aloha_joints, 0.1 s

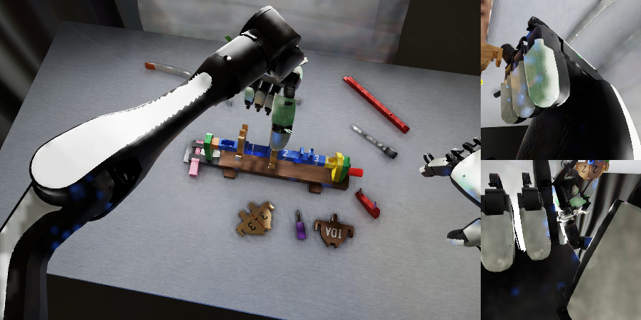R joints -52 -29 54 -22 42 -35, 385 -280 160, -6 52 -85, -91 -39 -17, 89, tips 35 133 69, 38 18 82, 24 77 -1, 40 74 -13, 55 71 -26. L joints 3 -105 114 15 63 29, 494 -3 120, -58 -32 -75, 79 0 -61, 69, tips 16 -120 85, 19 -27 93, 15 -74 14, 32 -73 3, 49 -72 -7. Camera 152 16 750, 40 6 -92, 14 -99 0
[0.046, -1.831, 1.992, 0.260, 1.092, 0.507, 0.74, 0.016, -0.120, 0.085, 0.019, -0.027, 0.093, 0.015, -0.074, 0.014, 0.032, -0.073, 0.003, 0.049, -0.072, -0.007, -0.906, -0.507, 0.935, -0.387, 0.738, -0.614, 0.92, 0.035, 0.133, 0.069, 0.038, 0.018, 0.082, 0.024, 0.077, -0.001, 0.040, 0.074, -0.013, 0.055, 0.071, -0.026]

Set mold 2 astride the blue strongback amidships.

[0.058, -1.839, 2.009, 0.253, 1.081, 0.514, 0.27, 0.016, -0.120, 0.085, 0.019, -0.027, 0.093, 0.015, -0.074, 0.013, 0.032, -0.073, 0.003, 0.049, -0.072, -0.007, -0.906, -0.507, 0.935, -0.387, 0.738, -0.614, 0.98, 0.035, 0.133, 0.069, 0.038, 0.019, 0.082, 0.024, 0.077, -0.001, 0.040, 0.074, -0.013, 0.055, 0.071, -0.026]
